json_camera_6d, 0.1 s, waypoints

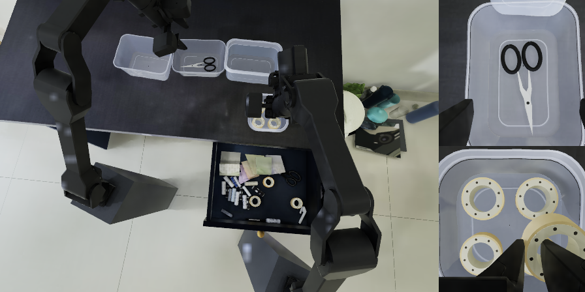R 162 -104 625, 3 -7 100, 100 5 -2, 8. L -100 -310 614, 48 16 86, -3 99 -16, 63. Camera 675, 0 -22 -98
{"right": {"position": [0.162, -0.104, 0.625], "rotation": [0.046, -0.997, -0.068, 0.999, 0.048, -0.025], "gripper": 0.008}, "left": {"position": [-0.100, -0.310, 0.614], "rotation": [0.878, -0.051, -0.477, -0.032, 0.986, -0.164], "gripper": 0.063}}

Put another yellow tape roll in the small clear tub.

{"right": {"position": [0.163, -0.131, 0.656], "rotation": [0.058, -0.998, 0.001, 0.997, 0.058, -0.054], "gripper": 0.000}, "left": {"position": [-0.100, -0.310, 0.614], "rotation": [0.879, -0.050, -0.475, -0.032, 0.986, -0.163], "gripper": 0.063}}
